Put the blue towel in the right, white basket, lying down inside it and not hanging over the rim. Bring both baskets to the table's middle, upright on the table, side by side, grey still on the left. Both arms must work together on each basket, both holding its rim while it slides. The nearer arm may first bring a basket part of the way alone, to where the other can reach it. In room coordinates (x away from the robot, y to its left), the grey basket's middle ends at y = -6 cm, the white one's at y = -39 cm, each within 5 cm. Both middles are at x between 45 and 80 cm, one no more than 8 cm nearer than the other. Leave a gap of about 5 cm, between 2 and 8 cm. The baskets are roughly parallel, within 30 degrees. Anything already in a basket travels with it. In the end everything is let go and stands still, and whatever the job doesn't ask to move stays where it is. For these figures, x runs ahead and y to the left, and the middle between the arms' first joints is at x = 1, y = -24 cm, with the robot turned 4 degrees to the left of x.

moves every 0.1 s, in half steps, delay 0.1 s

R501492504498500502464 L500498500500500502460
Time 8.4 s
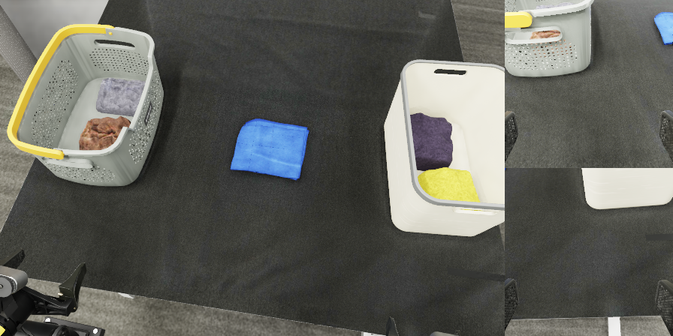C562 R570681272511562578599503484106 L412672299519549585598498479107

R500482510498500502464 L500498502498502502460
R500460526495500505478 L501492506497506509460
R499438543493498507500 L502488510496508515478
R500434547495498509500 L502484512497510517491
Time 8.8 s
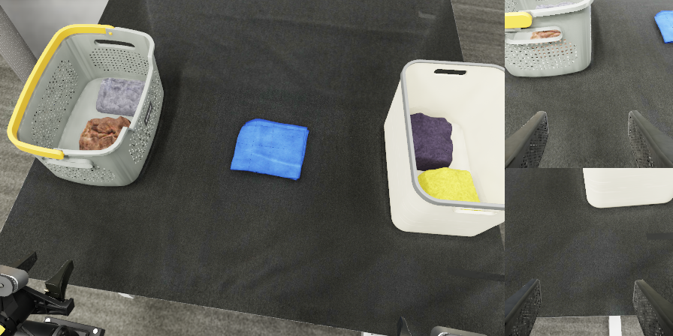C562 R570678274510565576599504484070 L412672299519550584598501478056

R499434557497500509500 L503482516497512519500
R499436565495500509500 L501480520495512521500
R498436573495500507500 L502476522496514525500
R497450557497500507500 L501480520497512521500
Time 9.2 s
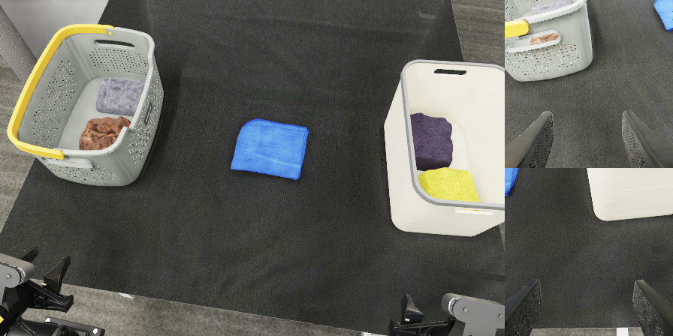C562 R570667284505569572599508485070 L412669301518555581595512470051

R496456561499500506500 L502480522497512519500
R492460570497500507500 L502480524497512519500
R490456583495500507500 L503478528495514521500
R491464568497500507500 L502480524499512518500
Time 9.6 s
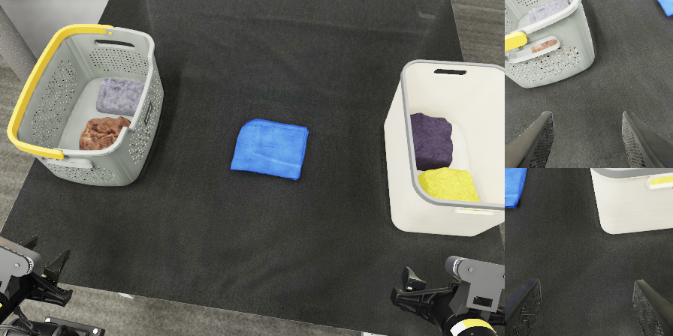C562 R569661294501572569598512486070 L412667304518560578590522463051

R490472571497502505500 L502482526499512518500
R493476578496502503500 L501482530497512519500
R489476589496500503500 L504480534497516519500
R492480570 L507482527498514512500
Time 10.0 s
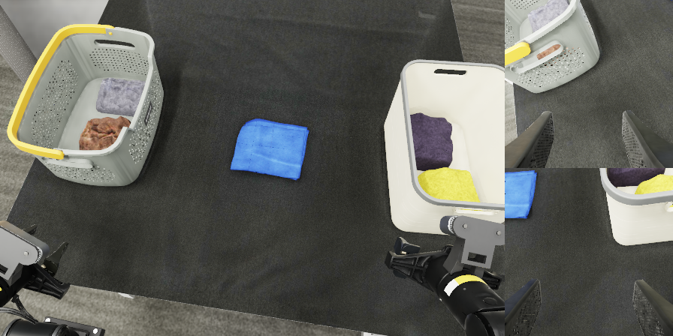C562 R567658303499575567598514485070 L411666307516563576585530457051

R486486571499500504500 L505484530498514514500
R481490578497500505500 L502484534497514517500
R479492591495500505500 L501482540497516519500
R482494574 L501484532498514514500
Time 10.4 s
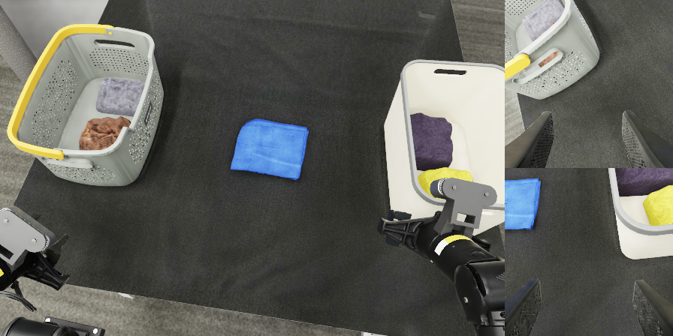C562 R564657315498577564598515485070 L412664311515567572579536450051

R480500572498500502500 L502486534498516514500
R474508577497500505500 L506488536498518512500
R472506586497500505500 L509490539496520515500
R481504570 L509492531496516511500
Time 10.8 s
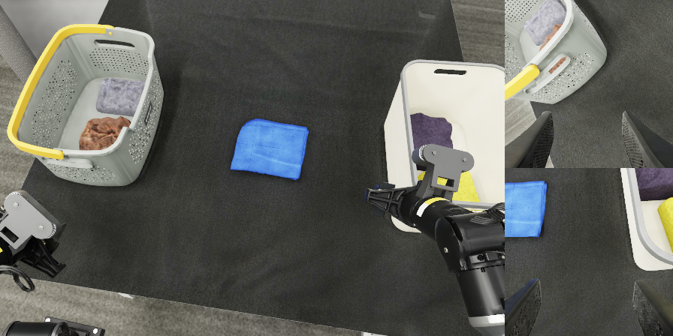C562 R561659327496580560597517485070 L411662316513570570570543443051

R477510569498500502500 L508492535496516511500
R472516574498500502500 L503494540496516515500
R467522583498500502500 L501496544497520517500
R477516567 L500496536498514512500
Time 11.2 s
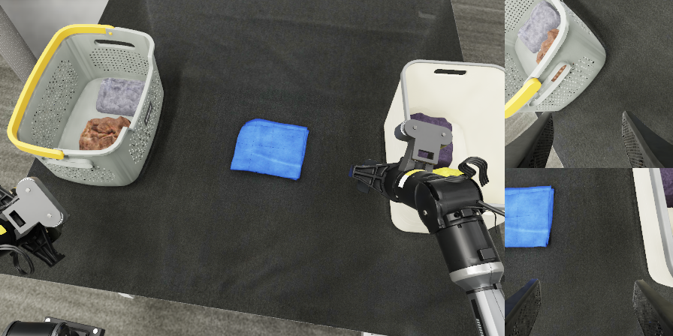C562 R556662338494582557597518484070 L411662321514574566560546435051

R474520565498500500500 L500496538498516512500
R471524568498500500500 L503496542496516513500
R466532575498500502500 L502498546496518515500
R474526561 L502498538497514509500
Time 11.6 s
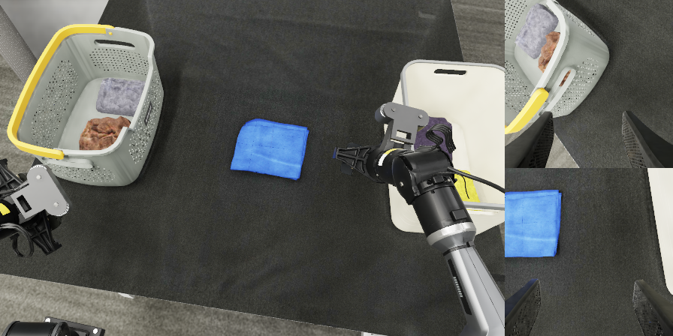C562 R551667348493584554597519484070 L411662326514577562549549428051

R473528559498500500500 L500502538498516511500
R468534562 L499504543496518513500
R463542567498500500500 L500504549496520513500
R470534554 L503502540497516509500
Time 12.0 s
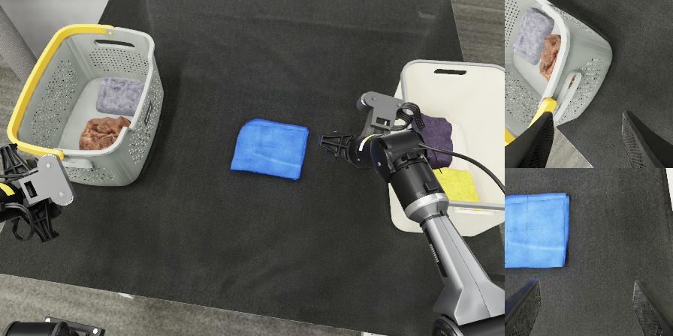C562 R545675358492586551597519483070 L410663333513581557536550421051

R470536552498500500500 L503504542497516509500
R466540552 L501510544495518509500
R461548559498500502500 L500510549496520511500
R469540548 L501508540497516507500
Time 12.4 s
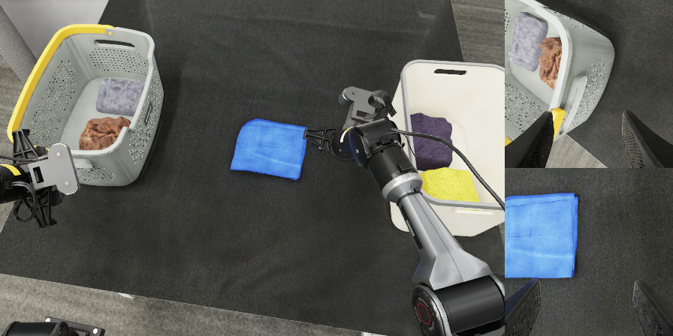C562 R540681364491587549597519482070 L409665338513584553526549416051

R469542546500498500500 L501510542497516507500
R463548545500498502500 L501514544497518507500
R459554547498500502500 L500516549497520509500
R468544540 L501514540497516507500
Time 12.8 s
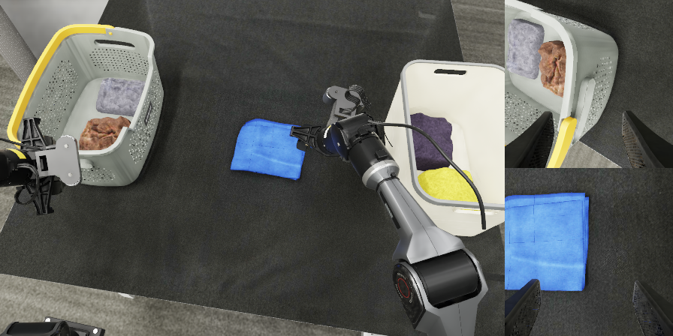C562 R535690370491588546597519483070 L409668344513586549514547413051

R471538533 L500512536499514504500
R475532531502500500500 L501510532499512504500
R477528530 L501510530498510502500
R482526525502498500500 L503508528498508502500
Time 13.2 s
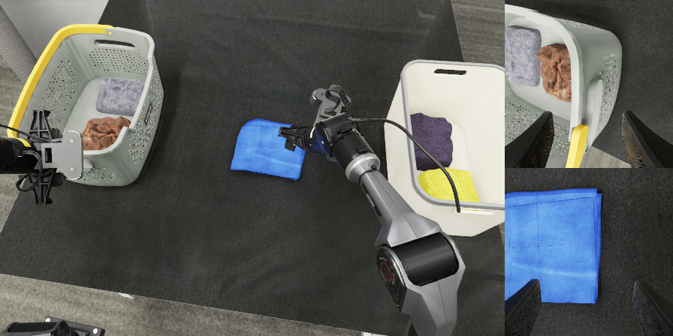C562 R530698374490589544596520482070 L408670349513588546504545411051

R486520523 L502508524500508502500
R489514520 L501506520500506500500
R489510518 L501504518
R489510516502500500500 L503504518500504500500
